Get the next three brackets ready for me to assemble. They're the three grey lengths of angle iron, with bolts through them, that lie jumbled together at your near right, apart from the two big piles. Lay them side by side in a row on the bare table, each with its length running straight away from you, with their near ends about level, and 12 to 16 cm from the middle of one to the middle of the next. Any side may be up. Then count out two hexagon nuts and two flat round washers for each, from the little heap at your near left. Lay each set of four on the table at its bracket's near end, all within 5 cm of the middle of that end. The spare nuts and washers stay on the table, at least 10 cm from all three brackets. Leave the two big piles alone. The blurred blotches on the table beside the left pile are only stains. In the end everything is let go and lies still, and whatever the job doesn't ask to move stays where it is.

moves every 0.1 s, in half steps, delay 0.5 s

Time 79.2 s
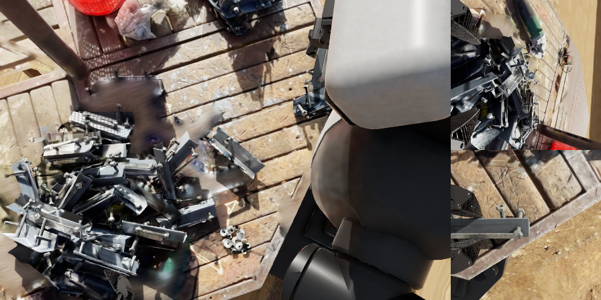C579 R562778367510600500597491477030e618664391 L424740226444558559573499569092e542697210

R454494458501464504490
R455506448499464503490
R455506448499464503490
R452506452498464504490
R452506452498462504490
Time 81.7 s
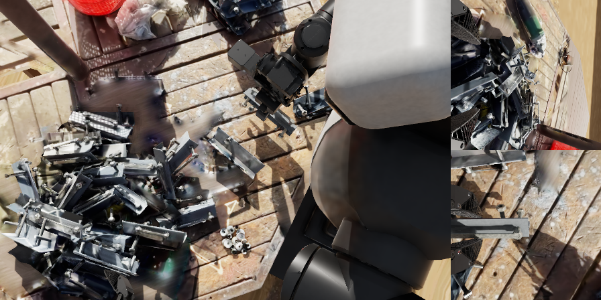C579 R526774329501600501566498575030e587683383 L424740226444558559573499569092e542697210

R498498504
hold
hold
R498498504
R499498503
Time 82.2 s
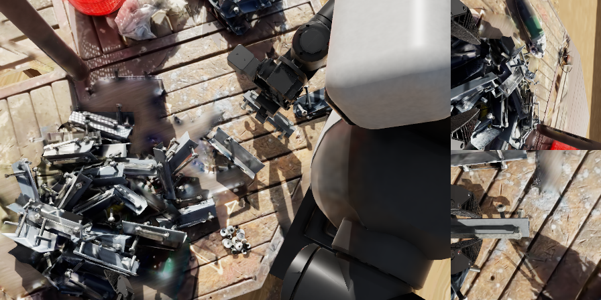C579 R526777328500600502565498576030e585684383 L424740226444558559573499569092e542697210

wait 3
R499506503510500493490
R499512503520498487490
R496510493513498491490
R498510494510498493490
R501512502512500492490
R498512497507500496490e468500495
R498510497e474492505
R498506501500498500515
R500502500500498500515
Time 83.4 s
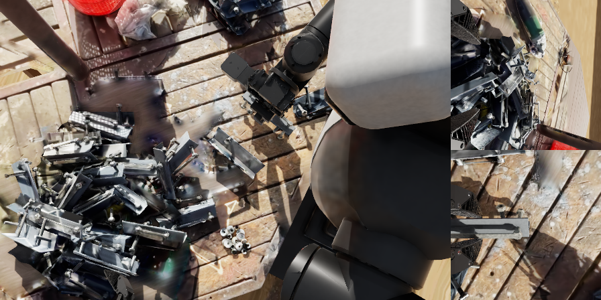C579 R526778329507599512564487576030e580686379 L424740226444558559573499569092e542697210

R501500502500498500513
R503502501502500499506
R503502501
hold
hold
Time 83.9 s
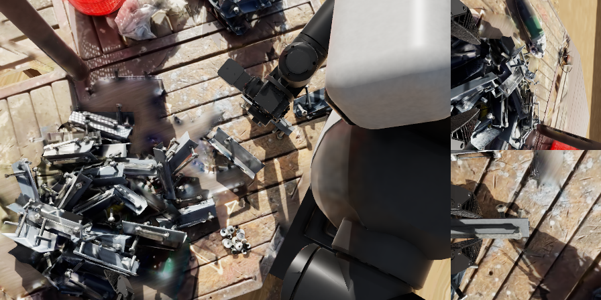C579 R525780329509598515564482575034e575687378 L424740226444558559573499569092e542697210

hold
hold
hold
hold
hold
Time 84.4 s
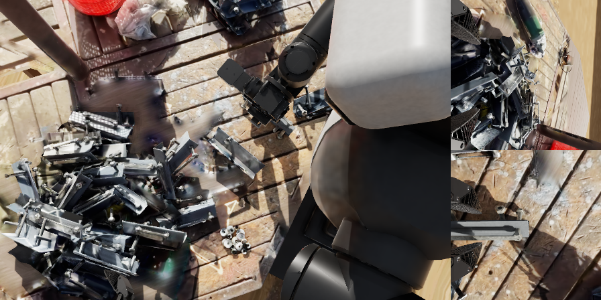C579 R525780329510598516564482575043e575687378 L424740226444558559573499569092e542697210

R504468499496492501500
R509434499491484501500
R514446510484476501500
R520476520481470500500
R528494532483470499495
R528496529481468500495e510444553
R531496530481468500494e510446548
R531496533484468501500
R530498531481470500500
R530498531481470500500
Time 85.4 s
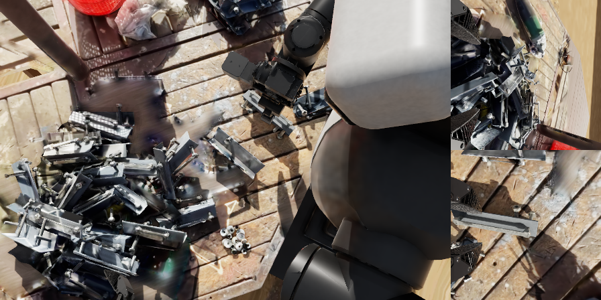C579 R530772330508600505547492588043e579679388 L424740226444558559573499569092e542697210

R527500535484470501495
R530498531483468499495
R530498531483468499494
R528500532484470501500
R528500529481470500495
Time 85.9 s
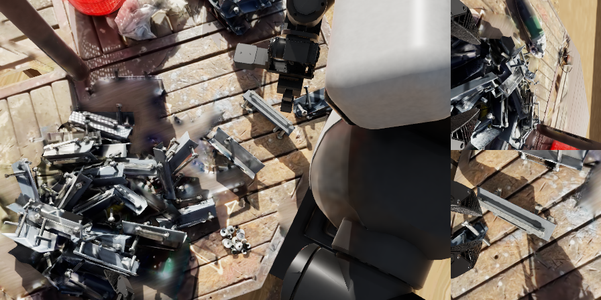C579 R538771334508599490522508597037e581669397 L424740226444558559573499569092e542697210

R530500528481468500500
R528500529484470501500
R530500524486474500500
R520500516490480499500
R515506509493486500500
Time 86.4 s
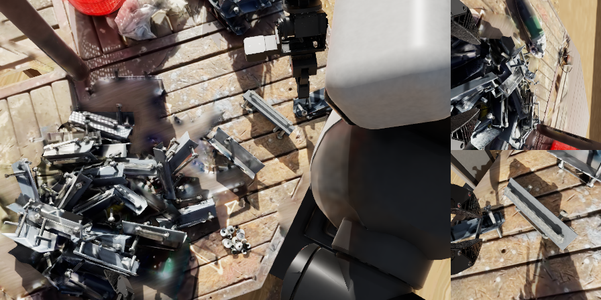C579 R546771340513596476493525597031e583662401 L424740226444558559573499569092e542697210

R512510504494490499500
R513510501494492499500
R510508501496492501500
R510508501496494501500
R510510501496494501500
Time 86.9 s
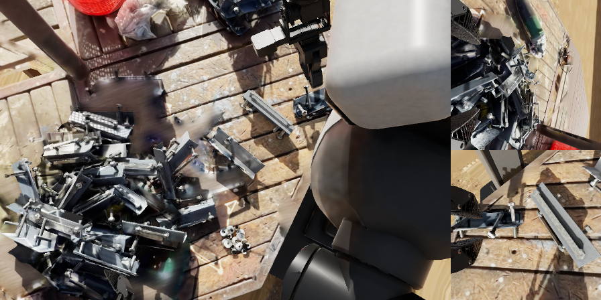C579 R554772346520592466470539587028e583658403 L424740226444558559573499569092e542697210

R507508503497494499500
R504502502
hold
hold
hold
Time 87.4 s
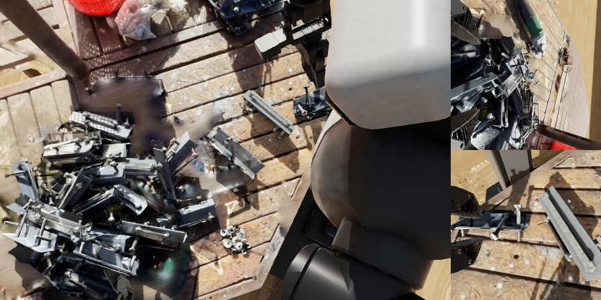C579 R557775346523590463463543583028e583658403 L424740226444558559573499569092e542697210

R502504499
R502510496499500498500
R503510493
R503512493497502499500
R504512495496502498500
R505510497
R503510493
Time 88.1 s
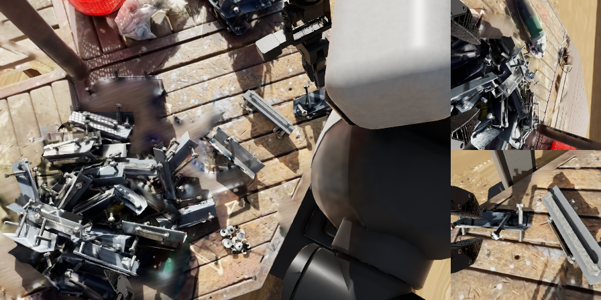C579 R558776346525590463461544581028e583659403 L424740226444558559573499569092e542697210

R505514492
R506512494
R504510495
R504512495
R504512495
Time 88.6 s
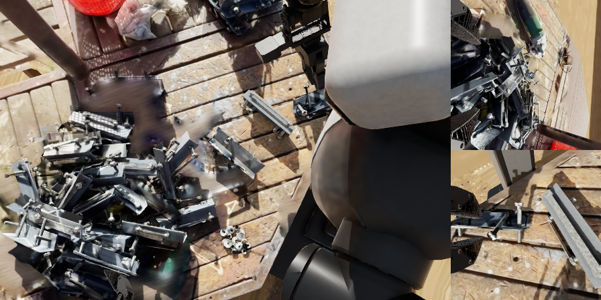C579 R558779345526589461463546581028e582660402 L424740226444558559573499569092e542697210

R506512494
R503512493
R504510495
R504510495
R504512495
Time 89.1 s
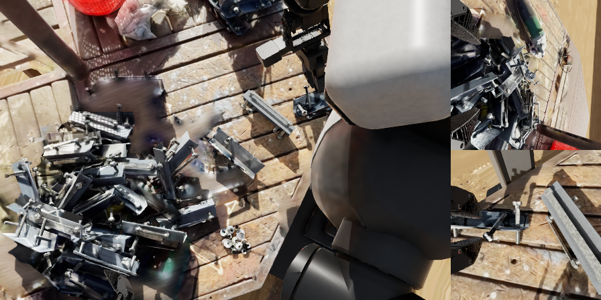C579 R559781344526589461463546580028e581662401 L424740226444558559573499569092e542697210

R504512495
R503506498497500499473
R502502499497500499473
R500500500500500500481
hold
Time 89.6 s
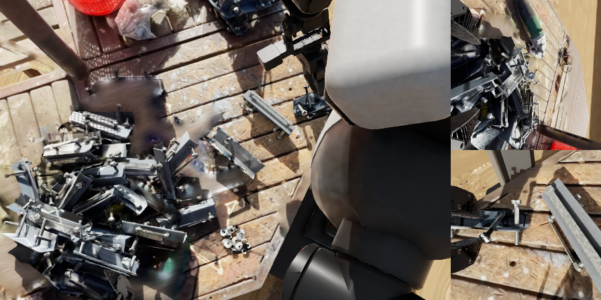C579 R560784343526589461463546580028e581663400 L424740226444558559573499569092e542697210

hold
hold
hold
hold
hold
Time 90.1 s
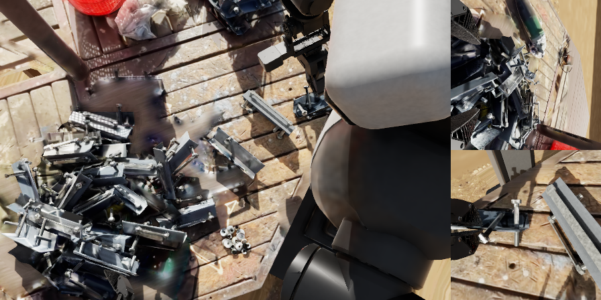C579 R560785342526588460463547580005e581664400 L424740226444558559573499569092e542697210

hold
R499472503500504500497
R498444504500508500497
R491448508498522501497
R486468511498534501497
R490484518499540498497
R495490515499540498497
R492494517499540498497
R495496515499538498497
R494498516499540498497
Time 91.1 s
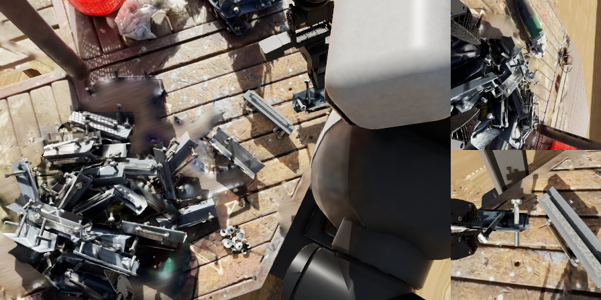C579 R559777343521588458471547584005e586659403 L424740226444558559573499569092e542697210

R495498515499540498497
R495500518499540498497
R494500516497538499497
R495502518497538499497e537488495
R496504517499540498497e534490494
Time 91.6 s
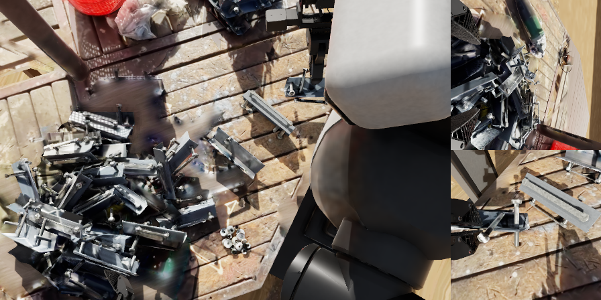C579 R555775347505588453502547588005e596654404 L424740226444558559573499569092e542697210

R495506515499540498497
R496506512499538498497
R500512507499526498497
R507516500497512499497
R503516498497506499497
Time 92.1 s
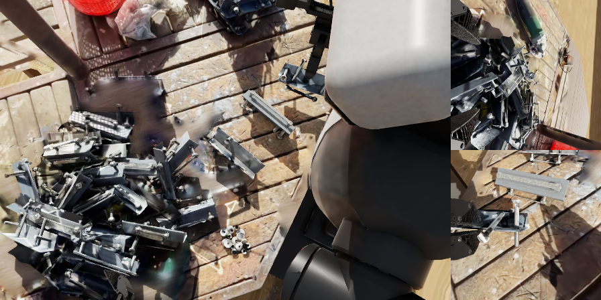C579 R552775352488588454533548582005e603650404 L424740226444558559573499569092e542697210

R499514498498506501497
R499514498500506500497
R502514496499506498497
R499510496
R501506497
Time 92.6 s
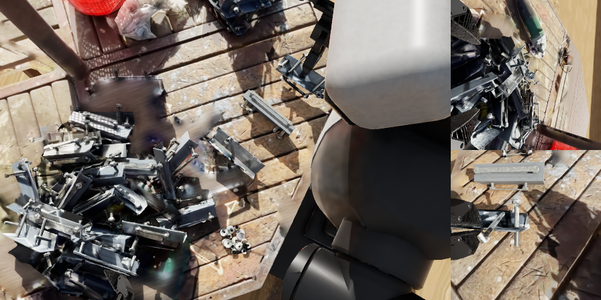C579 R551778355478588457551548572005e607649403 L424740226444558559573499569092e542697210

hold
R499500496
R499498496
R499498496
hold
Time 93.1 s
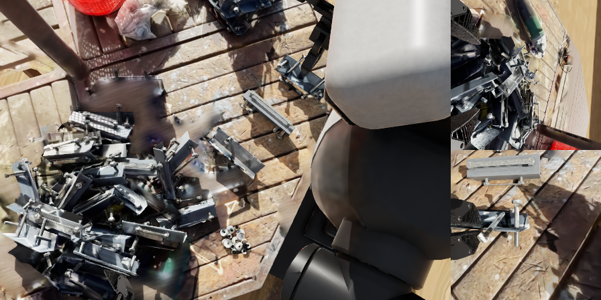C579 R551781356477588459554547570005e607651403 L424740226444558559573499569092e542697210

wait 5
R500506500498502501497
R501512497498502504497
R502512499
R503510498
R500510500
R500510500
R500510500
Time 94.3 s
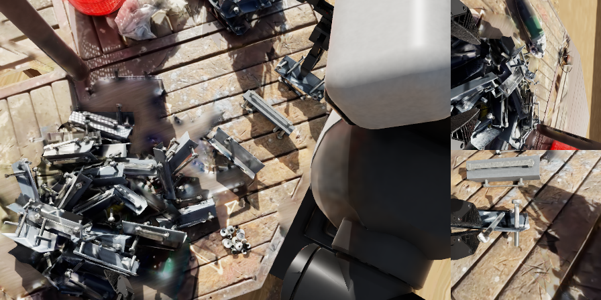C579 R550781355476587458554549569005e607651403 L424740226444558559573499569092e542697210

R500508500500500500515
R500504500500500500515
R501502502500500500513
R501502502500500500505
R502502503
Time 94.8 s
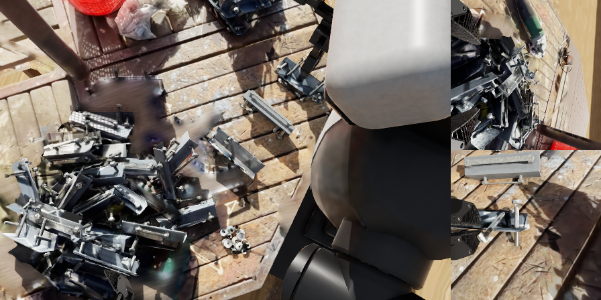C579 R551784355475587457554549568005e606653402 L424740226444558559573499569092e542697210

R502502503
hold
hold
hold
hold
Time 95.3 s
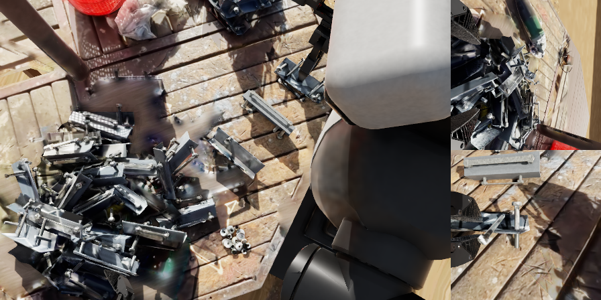C579 R550784354474586457554550568018e606653402 L424740226444558559573499569092e542697210

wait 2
R512468518
R521436536
R525430560
R523438564
R525452567
R521464562
R518474553
R509486532
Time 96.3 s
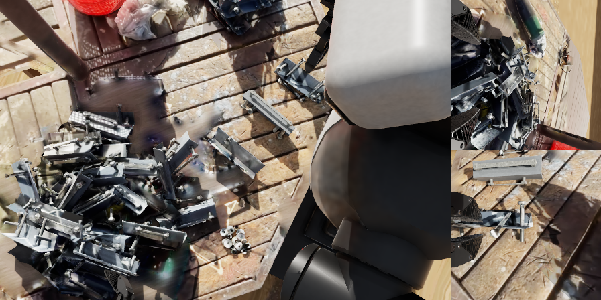C579 R554777359475587457554550568018e609647403 L424740226444558559573499569092e542697210

R506488527
R506486524
R509486532
R505488526
R503490519
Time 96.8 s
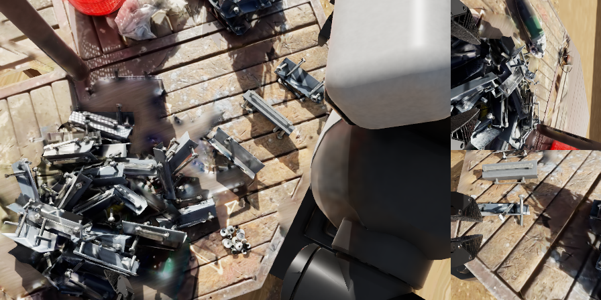C579 R560768372475586457554550568018e614635404 L424740226444558559573499569092e542697210

R502492518
R504492517
R504492517
R503492515
R500494512
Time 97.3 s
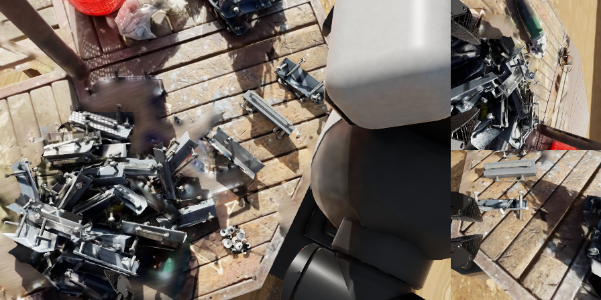C579 R563765377475586456554550568018e615632404 L424740226444558559573499569092e542697210

R498496508
R498498504
R498498504
R498498504
R498498504
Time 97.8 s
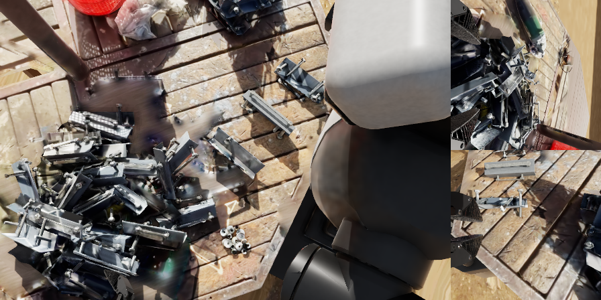C579 R564763380475586457554550568018e615630404 L424740226444558559573499569092e542697210

hold
hold
hold
hold
L520506506495516503460
L541512512488530508460
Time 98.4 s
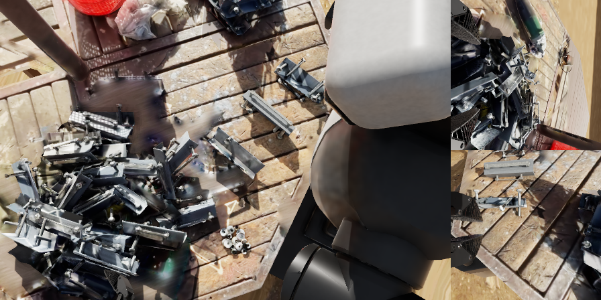C579 R564763381474586457554550568018e615630404 L424740226444558559573499569092e543697209

L555522512485536507460e528470437
L558522512487536506460e524464430
L558524508484536505471
L557524511485536507481
L556522513485536507493
L557522511485536507500e505470456
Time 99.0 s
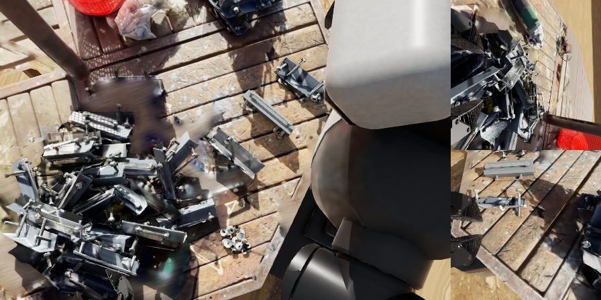C579 R564763381474586457554550568018e615630404 L427740227449558563579505561069e544696207

L555520512485538507500e501470457
L557522511485536507500
L555522512485536507500
L555522512485536507500
L553520511485536507500
